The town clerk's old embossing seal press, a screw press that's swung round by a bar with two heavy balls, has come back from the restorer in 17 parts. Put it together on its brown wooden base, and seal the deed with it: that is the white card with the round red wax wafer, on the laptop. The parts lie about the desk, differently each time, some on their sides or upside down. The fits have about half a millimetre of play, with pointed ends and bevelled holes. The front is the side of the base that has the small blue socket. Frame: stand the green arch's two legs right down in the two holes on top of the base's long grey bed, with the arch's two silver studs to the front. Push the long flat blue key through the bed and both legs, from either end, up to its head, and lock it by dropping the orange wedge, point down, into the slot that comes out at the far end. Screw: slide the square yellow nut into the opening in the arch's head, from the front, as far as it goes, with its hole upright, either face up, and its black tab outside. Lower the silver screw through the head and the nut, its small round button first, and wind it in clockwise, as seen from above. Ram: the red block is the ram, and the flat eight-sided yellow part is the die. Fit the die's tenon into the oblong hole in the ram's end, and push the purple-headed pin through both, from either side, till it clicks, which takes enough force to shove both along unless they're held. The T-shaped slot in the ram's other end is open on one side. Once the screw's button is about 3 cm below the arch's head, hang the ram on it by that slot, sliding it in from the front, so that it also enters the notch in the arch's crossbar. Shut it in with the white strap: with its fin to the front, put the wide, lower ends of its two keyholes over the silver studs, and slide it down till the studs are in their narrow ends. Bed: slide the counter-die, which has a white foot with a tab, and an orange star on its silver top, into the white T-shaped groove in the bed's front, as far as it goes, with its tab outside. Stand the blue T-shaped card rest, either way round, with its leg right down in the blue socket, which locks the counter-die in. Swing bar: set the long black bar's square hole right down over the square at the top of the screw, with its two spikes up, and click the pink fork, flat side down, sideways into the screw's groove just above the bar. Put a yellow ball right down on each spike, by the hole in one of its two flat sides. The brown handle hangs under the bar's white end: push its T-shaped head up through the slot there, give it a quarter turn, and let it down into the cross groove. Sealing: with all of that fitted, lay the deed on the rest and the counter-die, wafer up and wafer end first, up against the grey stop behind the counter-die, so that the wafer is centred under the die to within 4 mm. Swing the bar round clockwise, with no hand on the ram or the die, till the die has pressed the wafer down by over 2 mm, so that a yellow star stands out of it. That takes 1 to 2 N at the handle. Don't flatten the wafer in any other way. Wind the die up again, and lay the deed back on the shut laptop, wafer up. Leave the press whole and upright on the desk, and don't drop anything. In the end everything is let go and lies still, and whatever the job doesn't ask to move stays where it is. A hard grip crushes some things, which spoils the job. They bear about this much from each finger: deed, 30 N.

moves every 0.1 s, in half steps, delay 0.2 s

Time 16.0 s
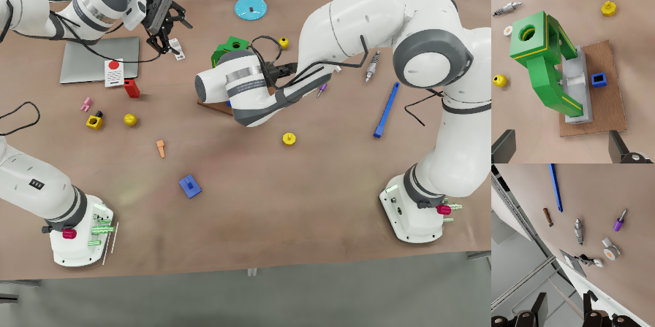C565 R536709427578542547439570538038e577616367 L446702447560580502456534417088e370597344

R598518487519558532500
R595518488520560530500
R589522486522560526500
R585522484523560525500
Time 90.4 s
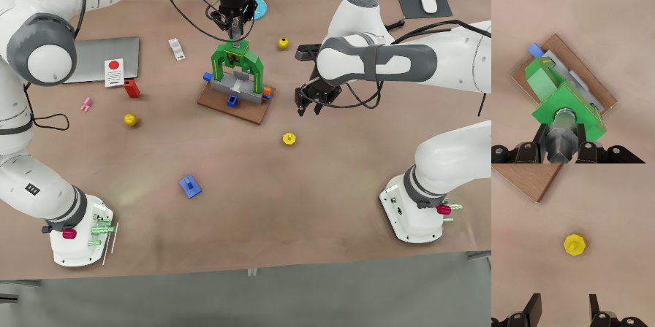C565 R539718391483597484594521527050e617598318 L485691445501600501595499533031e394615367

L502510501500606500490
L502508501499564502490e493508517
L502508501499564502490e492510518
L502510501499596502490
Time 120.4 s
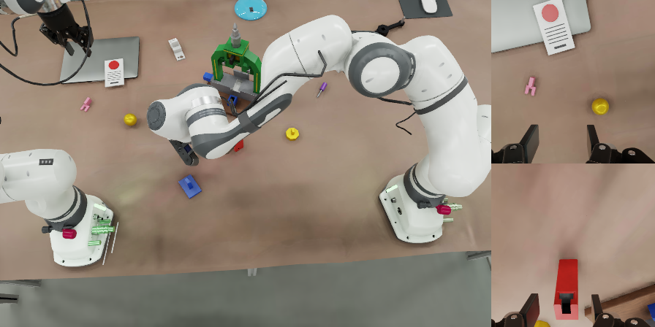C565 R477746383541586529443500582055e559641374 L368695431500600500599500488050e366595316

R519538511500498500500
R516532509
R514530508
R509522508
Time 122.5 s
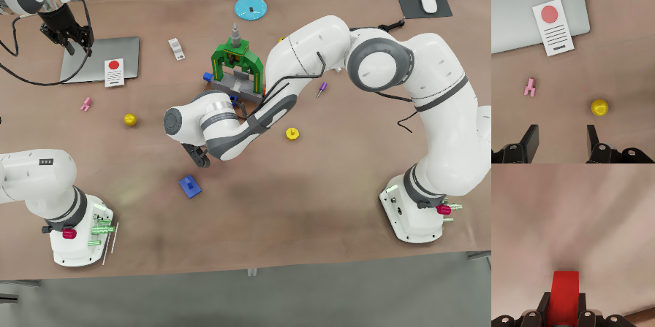C565 R483758387541586529442500582029e560643378 L369695431500600500599500487050e366595316

R513434501500514500490 L564550578522510494500
R523422504498524499490 L572552588525510493500
R538414510498540499490 L580554594527510493500
R546412513498552499490 L581556593527510493500
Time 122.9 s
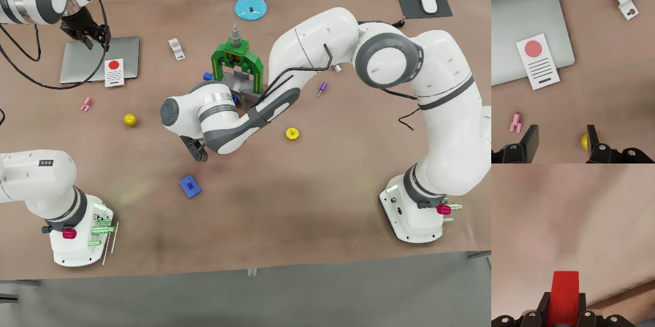C565 R484749388542586528446498584029e563638377 L378702443503599512598499482050e366595323

R555420513498562499490 L583554589527512493500
R559428511497568501490 L584552587527512493500
R562446513497568501490 L574544575524508495500
R562456513497568501490 L564538565521506496500
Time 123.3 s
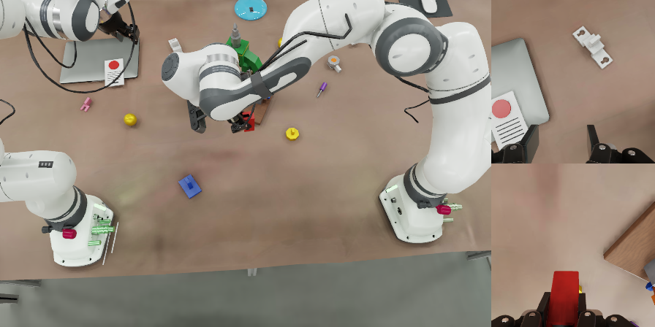C565 R495729391550586508487498599029e572628379 L397714463512593534596498472050e366597342

R561472510497570501490 L542524543513504498500
R558482508499570502490 L525516528508502498500
R560496509499570502490 L511504513
R557504505499570502490 L507502504
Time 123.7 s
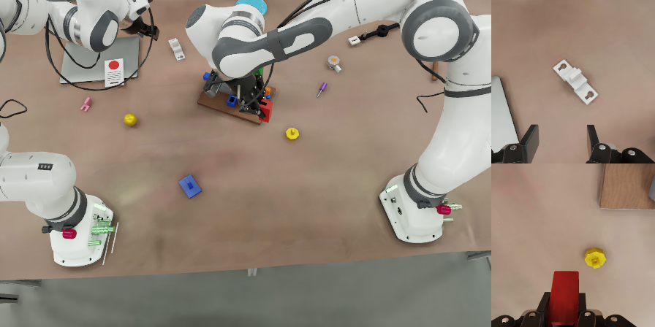C565 R508720395547586481540499592029e584619381 L409721475516588544595499468050e366602357

R555518504499570502490 L502504501
R557528505501570503490
R553548505501568503490
R552560507501566503490
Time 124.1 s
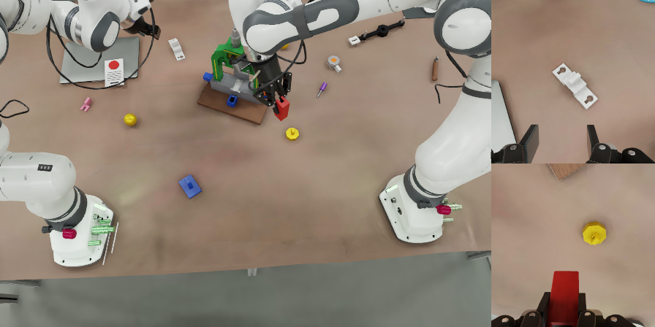C565 R519720397533586461577499564029e596611378 L409721476517588545595499468050e366602358

R539572504501554503490
R532576505501544503490
R516568500501526503490
R506560501501514503490
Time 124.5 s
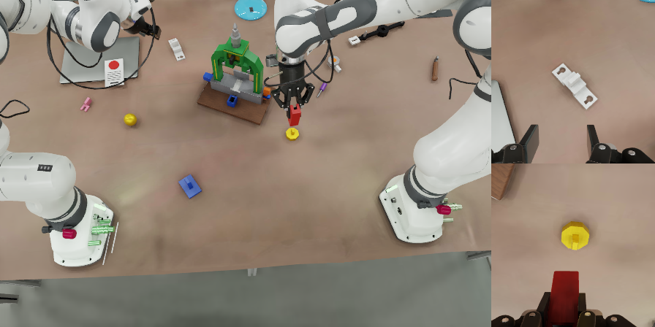C565 R531734398510586451598499518029e604606374 L410722476517588545595499468050e366602358

R496538502499506502490
R497524505
R497508505
R495502504
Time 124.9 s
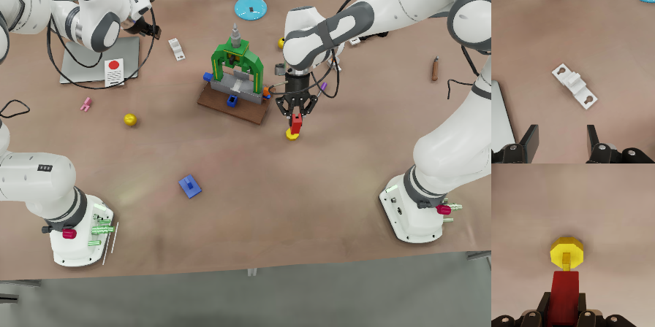C565 R533745398504586449600500508029e604608378 L410722476517588545595499468050e366602358

R496500502
R495500504
R495500504
hold
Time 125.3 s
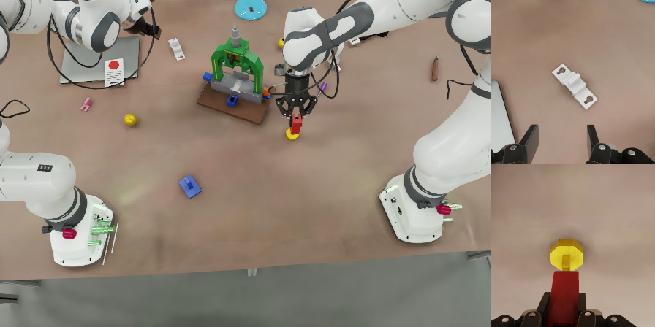C565 R533746398504586450600500508029e604608379 L410722476517588545595499468050e366602358

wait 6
R500504500
R500506500
R500512500
R502514501
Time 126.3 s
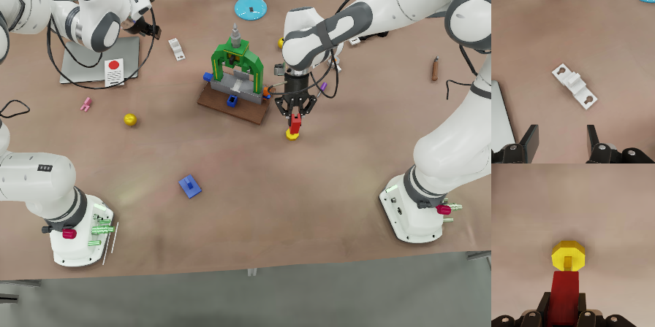C565 R533746398504586450600500508029e604609379 L410722476517588545595499468050e366602358

R502512501
R502512501
R502512501
R502512501
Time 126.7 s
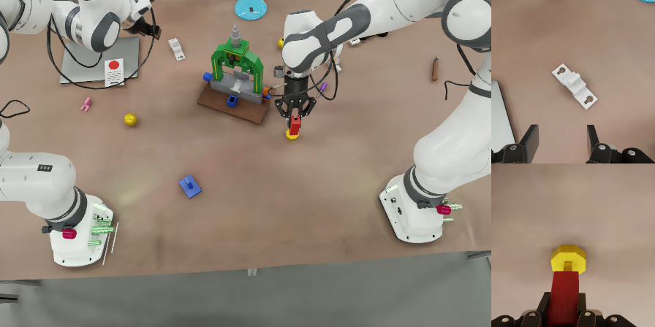C565 R533749398504586449600500508029e603610381 L410722476517588545595499468050e366602358

R502512501
R502512501
R500510500
R502512501
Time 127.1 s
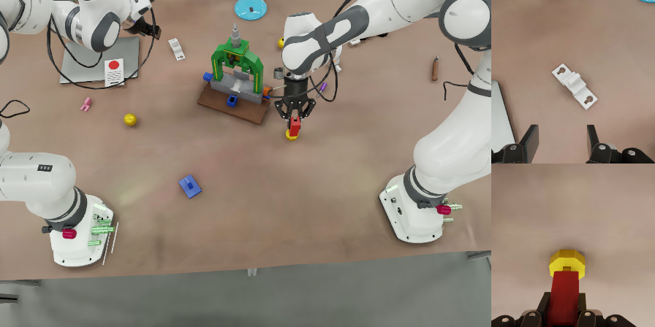C565 R533751398504586449600500508029e603611382 L410722476517588545595499468050e366602358

R502512501
R502512501
R502510501
R502508501
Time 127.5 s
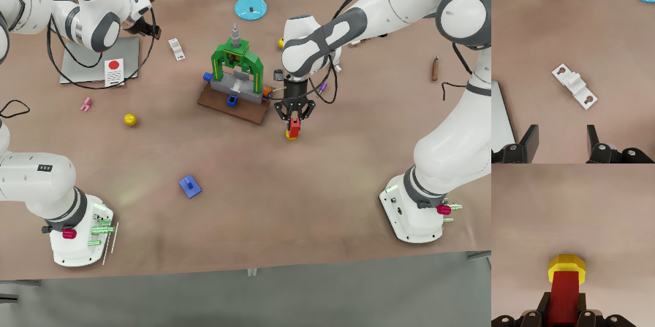C565 R533753398504586449600500508029e602612383 L410722476517588545595499468050e366602358

R500506500
R502506501
R500500500
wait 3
R500500500500500500514
R500500500500500500510
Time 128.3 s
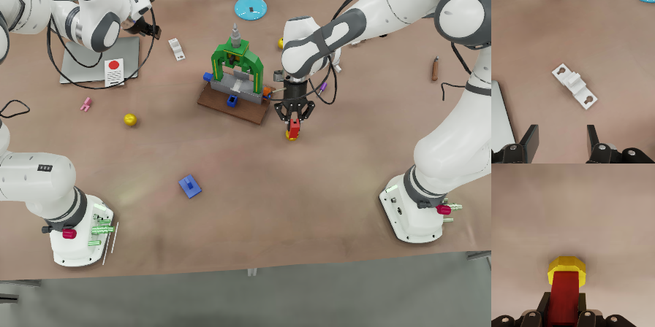C565 R533754398504586449600500508029e602612384 L410722476517588545595499468050e366602358

R501494503500500500510 L509500492
R500490507 L519500483503500499500
R501476514 L544498463505496499500
R501464519 L557498450507494500500
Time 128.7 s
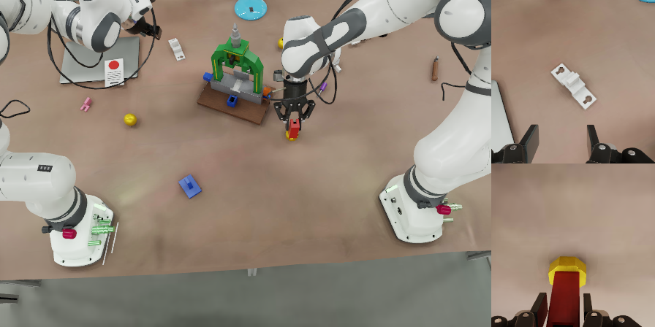C565 R533754399504586450600500508039e602612383 L411722475517587546595499468050e367602358

R503452527499496502500 L568498442509494501500
R503468515 L545498459506494501500
R503466515499494502500 L545500459507494500500
R500482507 L536498465507494500500
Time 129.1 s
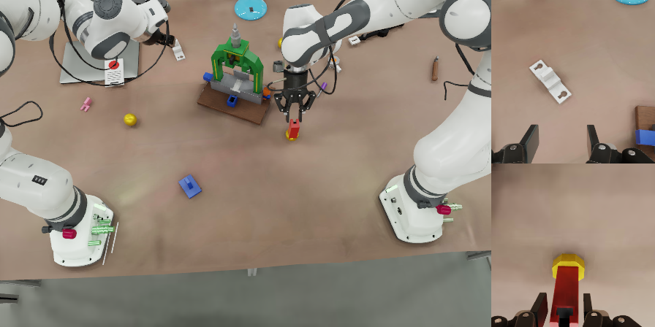C565 R533746403504587450600501509039e603610381 L424722465516585550596500471050e371601354

R509462524501484505500 L557498452509494501500
R512476516500486504500 L539498469506494501500
R514462524500480507500 L561500450509494501500
R519458532503458515500 L576502435512492500500
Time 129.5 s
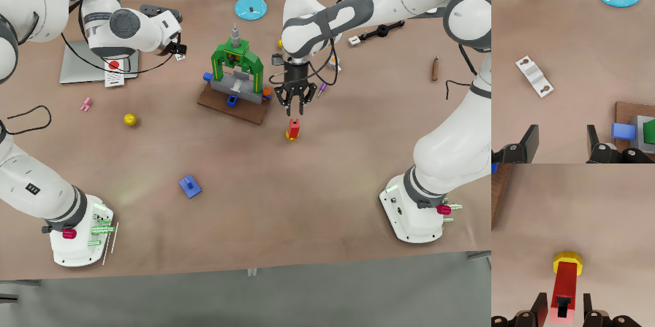C565 R533741407505587451599503517039e604609379 L434722457514582555597500474050e374600351

R529446546505444519500 L601502417514490499500
R537456549505438519500 L600500422514488499500
R536470546504436521500 L590504427513490498500
R534478545504436521500 L589508429512490500500
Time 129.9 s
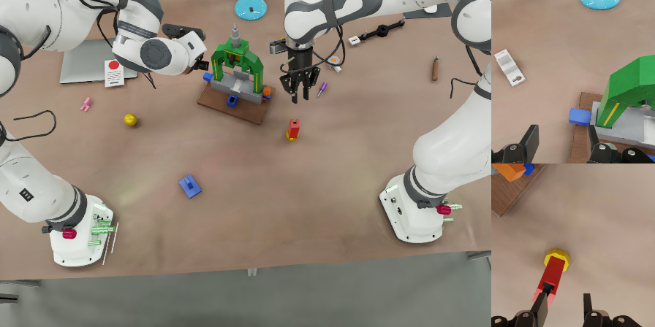C565 R538732415511589457586513549039e606606376 L452723442512578562598501480050e379600347

R536478546504436521500 L596510426513490501500
R536484546504438521500 L598510425514490499500
R537492544504438521500 L596510426513490498500
R539500545505436524500 L593510427512488500500
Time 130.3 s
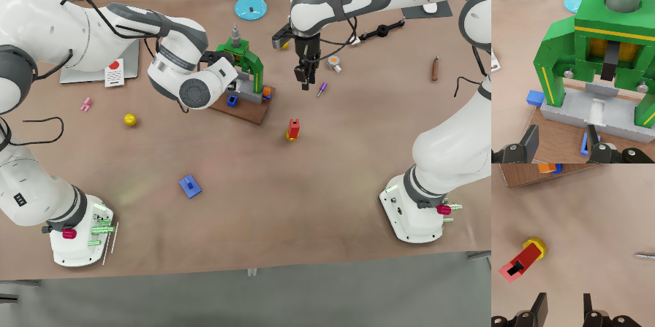C565 R544727424515593465555521581039e608605374 L470724428509573568599502485050e386601345

R538504543505436524500 L596510426512488500500
R537510544506438522500 L597512424512490500500
R537516544506436522500 L596514426512490500500
R538522543505436524500 L595514428512490500500
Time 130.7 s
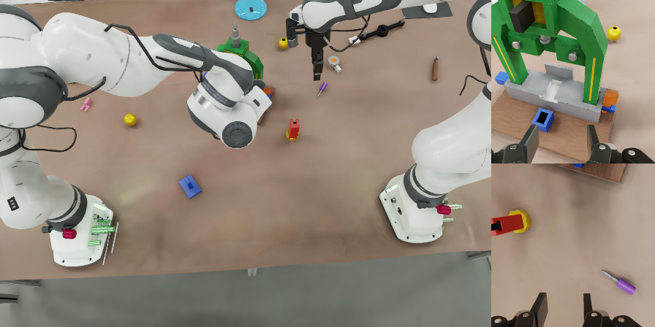C565 R551726434513596475507524597039e611603371 L490726411505566575600502492050e399606343

R541526542505438524500 L597514427512490500500
R539534541507438525500 L596514426512488500500
R535540539505436524500 L595514428512488500500
R533550535504444521500 L586518439512490500500
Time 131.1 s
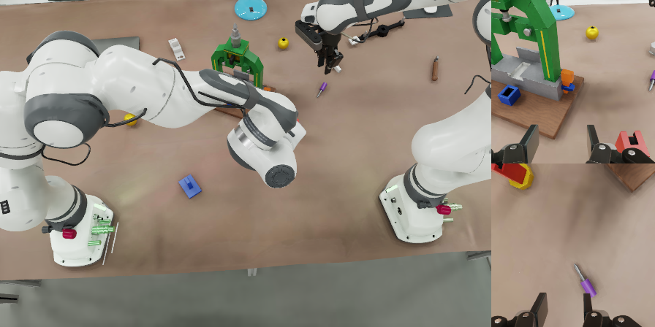C565 R560731445505599486451515586039e615603371 L514730393500558582600501499050e417620340

R529556533503450518500 L575522451509490501500
R519556523504464514500 L551520479506492501500
R514550512501476510500 L536518498503496502500
R506534506501486505500 L516512509
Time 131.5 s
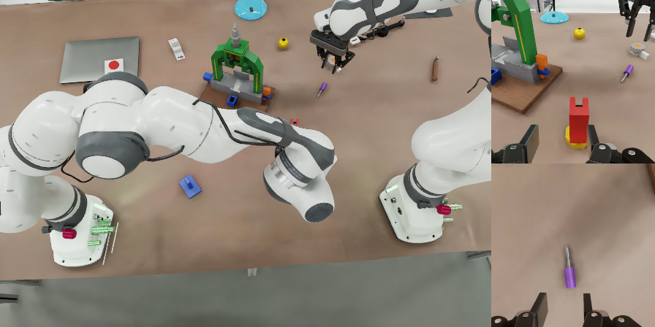C565 R566742452496599489420503560039e619605377 L531735380496551586600499505050e432636334

R503522502 L505508512
R500510500 L500500507
hold
hold
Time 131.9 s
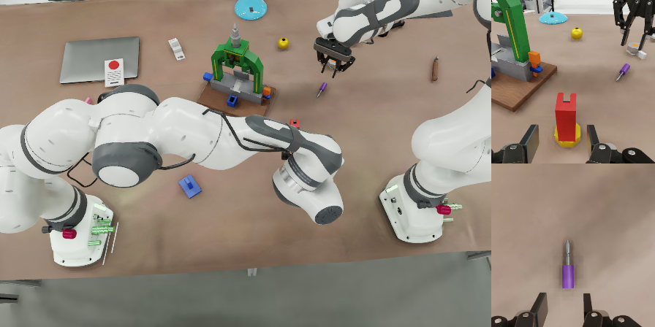C565 R568748453493599489415500553039e622608382 L534737381494550587600500507050e435643332

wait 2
L498504508
L496508514
L496518528
L497522537
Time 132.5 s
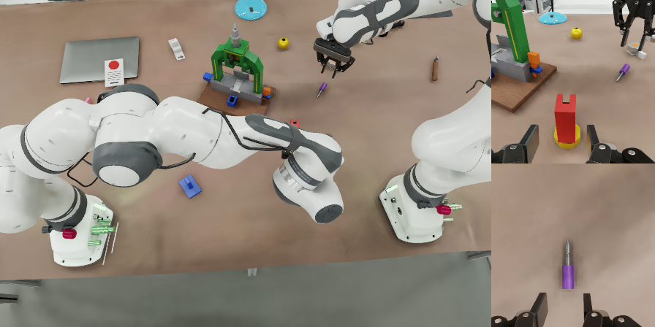C565 R568748453493599489415500553039e622608382 L534737382494550587600500507050e435643333

L497524542
L499522538498502499500
L500518532
L499516530
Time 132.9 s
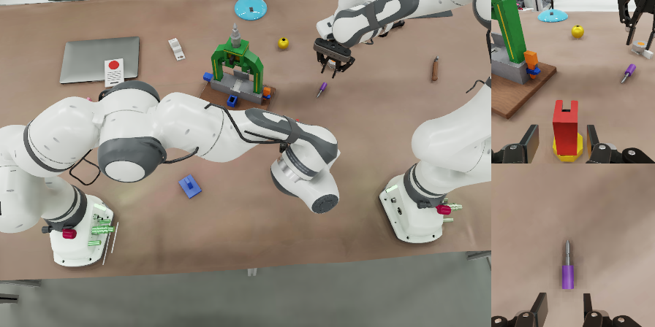C565 R568748453493599489415500553039e622608382 L533742390494550586600500507050e435645336

L500512521
L502508513
L501502505503500499460
L501500503501500498460
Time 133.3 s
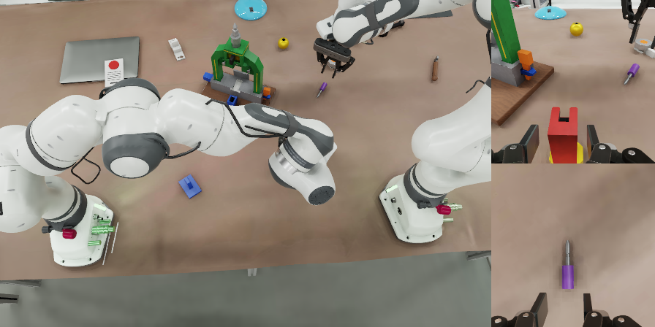C565 R568748453493599489415500553039e622608382 L533745395495551586600500506050e436646338

L500502500500500500460
L500500500500500500463
L499500502500500500471
L499500502500500500471
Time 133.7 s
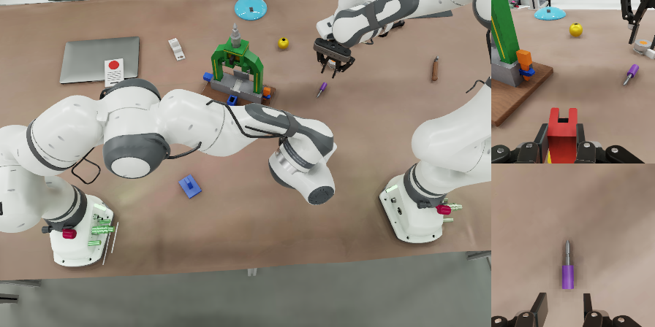C565 R568748453493599489415500553039e622608382 L533745396495550586600500506029e436647338

R501506498 L500500500500500500471
R499514497
R499532497
R499544495
R499546495503502499500
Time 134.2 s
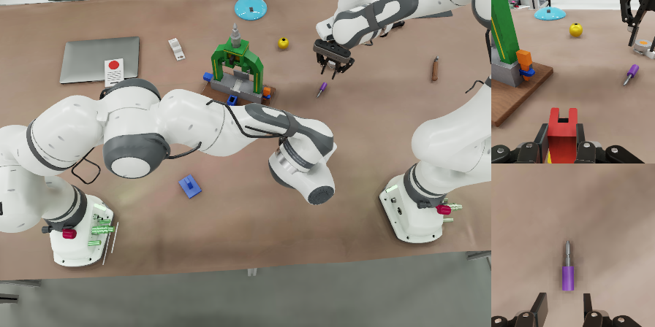C565 R568750453493599489415500553039e622609384 L533745396495550586600500506029e436647338

R498542496
R498536496
R499534497
R500522500
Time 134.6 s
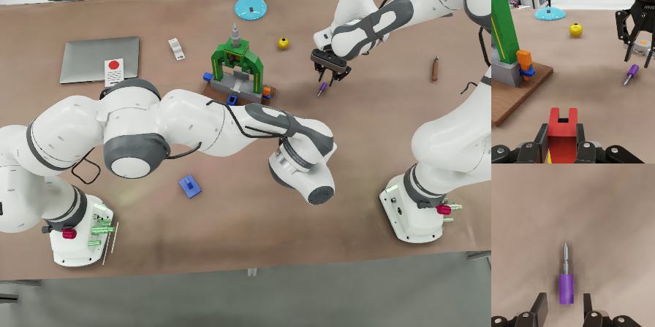C565 R567760452494599490415500553039e622612389 L533745396495550586600500506029e436647338

R499512502
R499504502500500500461
R500502500500500500461
R500500500500500500465
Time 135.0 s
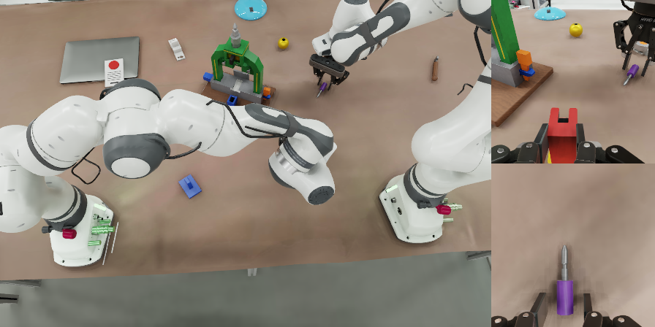C565 R567764452493599490415500553037e621615392 L533745396495550586600500506029e436647338

R500500500500500500475
R500500500500500500484
R500500500500500500485
R500500500500500500485
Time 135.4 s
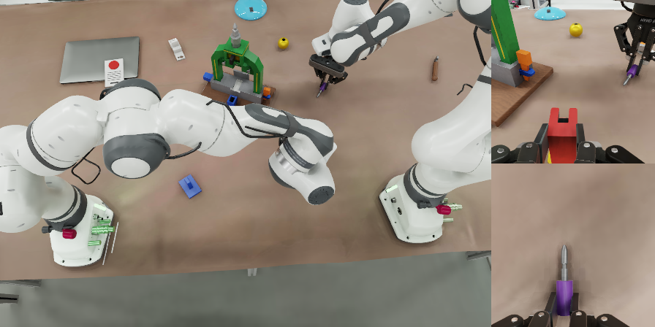C565 R567764452494599490415500553016e621615392 L533745396495550586600500506029e436647338

R500494500
R502488501
R501472498
R500460493
R497446477492508498490
R493442464486516496490
R486444441479528492490
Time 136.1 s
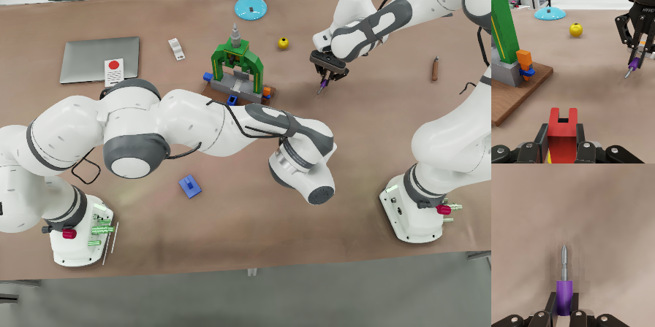C565 R567759451494599490416500554016e621612388 L533745396495550586600500506029e436647338

R484450424473536491490
R481468404465544489490
R483480398463550488490
R488500396461550487490
